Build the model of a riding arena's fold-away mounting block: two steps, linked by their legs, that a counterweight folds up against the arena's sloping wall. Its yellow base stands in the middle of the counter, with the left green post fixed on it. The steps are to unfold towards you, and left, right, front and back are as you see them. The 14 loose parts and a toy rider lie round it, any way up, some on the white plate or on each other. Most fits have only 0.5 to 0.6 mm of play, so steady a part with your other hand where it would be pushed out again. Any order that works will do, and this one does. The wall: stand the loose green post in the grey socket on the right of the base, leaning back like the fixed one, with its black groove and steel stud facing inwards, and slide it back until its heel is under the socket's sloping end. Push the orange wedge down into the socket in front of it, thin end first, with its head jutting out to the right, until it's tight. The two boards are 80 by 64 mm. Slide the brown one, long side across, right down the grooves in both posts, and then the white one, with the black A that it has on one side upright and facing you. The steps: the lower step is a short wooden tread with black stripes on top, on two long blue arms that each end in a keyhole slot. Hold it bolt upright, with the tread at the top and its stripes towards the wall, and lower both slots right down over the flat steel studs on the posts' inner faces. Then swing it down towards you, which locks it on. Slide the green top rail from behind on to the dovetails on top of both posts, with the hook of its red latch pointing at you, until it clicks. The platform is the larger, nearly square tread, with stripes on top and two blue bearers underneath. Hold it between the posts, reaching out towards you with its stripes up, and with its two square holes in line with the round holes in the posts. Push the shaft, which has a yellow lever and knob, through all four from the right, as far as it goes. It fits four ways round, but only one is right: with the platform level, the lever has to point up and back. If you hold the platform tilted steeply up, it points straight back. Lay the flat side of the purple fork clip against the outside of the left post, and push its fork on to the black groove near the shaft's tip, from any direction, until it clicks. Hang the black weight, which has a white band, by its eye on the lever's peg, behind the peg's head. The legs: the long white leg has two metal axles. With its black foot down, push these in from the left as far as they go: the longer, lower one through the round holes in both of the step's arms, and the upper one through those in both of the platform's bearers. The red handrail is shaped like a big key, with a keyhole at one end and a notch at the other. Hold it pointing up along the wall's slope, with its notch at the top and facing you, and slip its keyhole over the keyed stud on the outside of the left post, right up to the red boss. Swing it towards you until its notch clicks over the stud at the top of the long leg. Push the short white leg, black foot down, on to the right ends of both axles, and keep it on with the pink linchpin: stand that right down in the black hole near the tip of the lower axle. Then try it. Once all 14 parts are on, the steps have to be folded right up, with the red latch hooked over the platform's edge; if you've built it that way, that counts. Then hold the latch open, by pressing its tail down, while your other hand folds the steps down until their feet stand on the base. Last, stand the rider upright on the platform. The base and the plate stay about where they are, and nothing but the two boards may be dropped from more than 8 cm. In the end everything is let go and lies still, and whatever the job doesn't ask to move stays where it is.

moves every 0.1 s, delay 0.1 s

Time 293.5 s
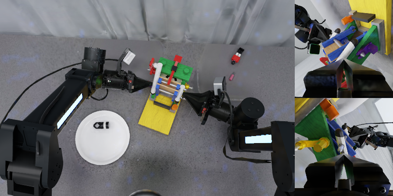C572 R527661305411506545461443428000 L505662314595531502473580554000

R494499500
R496499500
R498499501
R500500501500501500500
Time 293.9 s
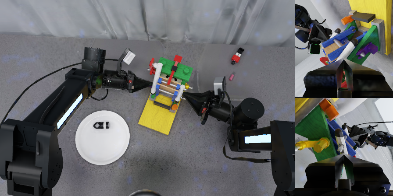C572 R527661305411505544461442428000 L505662314595531502473580554000

R503500499
R506500498
R507499497
R508498497
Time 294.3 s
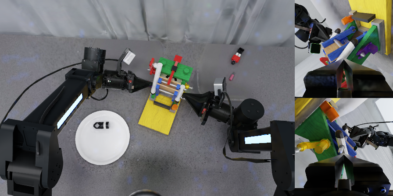C572 R529662305411506546460441430000 L505662314595531502473580554000

R507497496
R507497496
R506497497
R504498498
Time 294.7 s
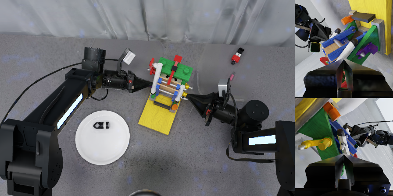C572 R531661304411506546460440430000 L505662314595531502473580554000

R501498498
R500498498
R500498499
R500498499
R500498499
R500498499
